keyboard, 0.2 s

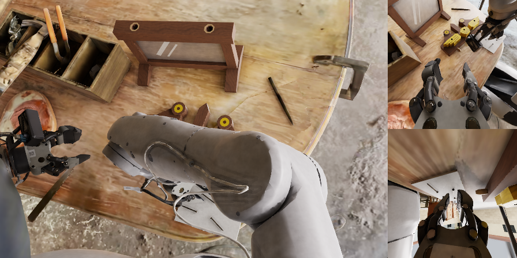R -172 827 141, 32 92 -25, 61 0 79, 17. L -427 718 242, 80 49 35, 41 0 -91, 49. Camera 851, -21 92 33, 97 23 0

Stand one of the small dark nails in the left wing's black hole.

R> a1 f5 w1 x1
